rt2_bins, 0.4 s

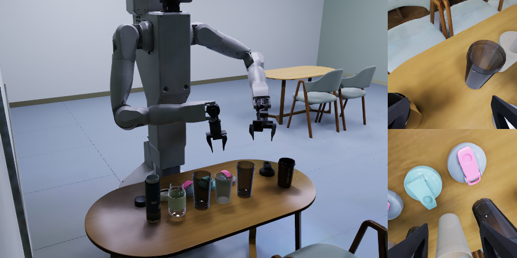R 406 107 197, 13 7 -99, 41 90 12, 55. L 513 306 259, 67 -47 -58, -58 -82 0, 88. Base. Head 0 64. Camera 1854 -801 932, -83 44 -34, 47 88 0

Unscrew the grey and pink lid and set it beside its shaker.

0 133 112 153 137 120 102 95 128 128 128 128 128 128 0 128 128 128 128 128
